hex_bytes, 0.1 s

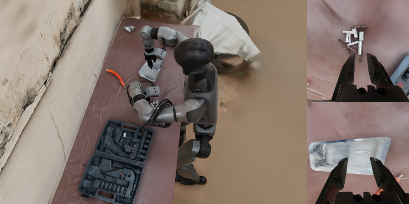R 4 1043 976, 16 98 -7, -40 0 -92, 45. L -16 1063 709, 34 94 6, 18 0 -98, 23. Camera 1119, 1 83 56, 100 -1 0

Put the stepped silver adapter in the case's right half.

8038047FD7F57FF802748800800800800800800BC3
